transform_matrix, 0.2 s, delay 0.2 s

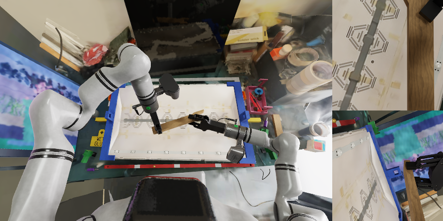R 316 -77 170, 33 92 -20, 30 9 95, 40. L 279 66 177, -30 -9 -95, -90 -31 31, 32. Camera 146 -4 750, 35 6 -94, 2 -100 -6
right matrix: -0.894 0.303 0.329 0.316 0.372 0.093 0.924 -0.077 0.249 0.948 -0.196 0.170; gripper: 0.040
left matrix: 0.320 -0.898 -0.302 0.279 -0.947 -0.307 -0.090 0.066 -0.012 0.314 -0.949 0.177; gripper: 0.032

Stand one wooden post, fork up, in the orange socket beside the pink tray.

right matrix: -0.893 0.302 0.333 0.319 0.375 0.093 0.923 -0.067 0.248 0.949 -0.196 0.168; gripper: 0.000
left matrix: 0.324 -0.898 -0.299 0.280 -0.946 -0.312 -0.088 0.067 -0.014 0.312 -0.950 0.177; gripper: 0.000
